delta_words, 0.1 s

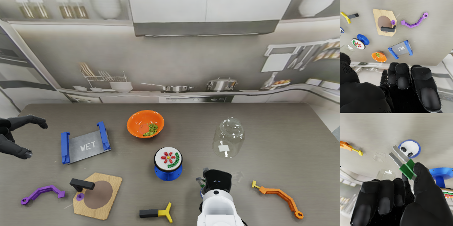R 128 628 277, -25 95 21, -50 6 -86, 25, tips -20 -132 176, -21 -174 176, -13 -137 112, 1 -131 102, 13 -132 90. L -359 385 260, 62 78 -5, -25 27 93, 94, tips -39 102 184, -38 216 180, 2 139 117, 13 138 106, 27 128 86. Camera 696, 0 70 71, 100 1 0

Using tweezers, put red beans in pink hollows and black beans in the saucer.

R right 21 down 3 near 20 tipnear 2 tipright 4 open 2t500500500i500500500 L right 0 tipaway 0t500500500
